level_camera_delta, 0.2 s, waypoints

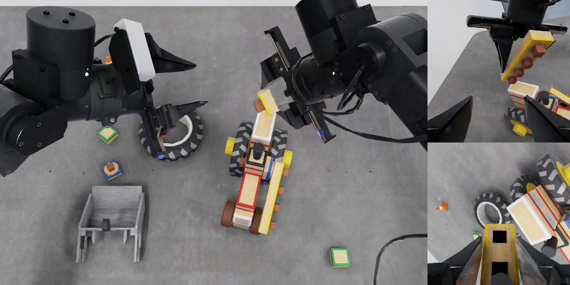R 93 465 360, -35 85 40, 47 53 -71, 31. L -23 394 323, 81 40 43, 29 36 -89, 51. Camera 716, 1 86 51, 100 -1 0

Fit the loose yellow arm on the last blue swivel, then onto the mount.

R476499502487500516469 L500500500500500500501
